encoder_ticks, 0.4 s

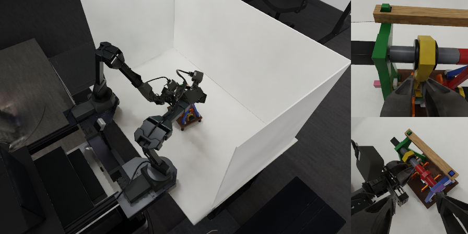R joints 16 -14 29 36 52 -38, 320 -94 296, 26 59 -76, 67 -68 -30, 54. L joints -57 15 36 102 42 -137, 359 2 158, 86 -11 -50, -13 -99 0, 7. Camera -222 -696 1231, 36 46 -81, 79 -61 0
2231,1892,2374,2459,2641,1614,54,1399,2222,2461,3205,2527,495,7

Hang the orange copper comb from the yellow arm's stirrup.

2231,1892,2374,2459,2641,1614,55,1399,2223,2459,3195,2525,503,22
